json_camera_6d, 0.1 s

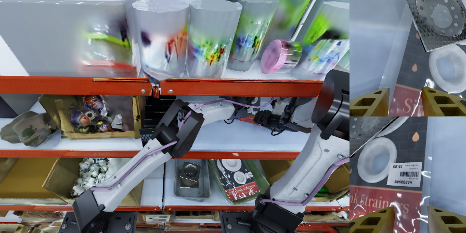R 393 15 747, -13 -6 99, 91 38 15, 31. L 285 -24 783, 32 -2 95, 94 -16 -31, 31. Camera 874, 2 -70 -72
{"right": {"position": [0.393, 0.015, 0.747], "rotation": [0.388, -0.922, -0.004, 0.912, 0.383, 0.146], "gripper": 0.031}, "left": {"position": [0.285, -0.024, 0.783], "rotation": [-0.160, -0.987, 0.032, 0.935, -0.162, -0.314], "gripper": 0.031}}

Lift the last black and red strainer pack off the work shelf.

{"right": {"position": [0.385, 0.021, 0.744], "rotation": [0.333, -0.943, 0.023, 0.924, 0.331, 0.189], "gripper": 0.032}, "left": {"position": [0.289, -0.015, 0.771], "rotation": [-0.129, -0.991, 0.031, 0.934, -0.132, -0.333], "gripper": 0.032}}
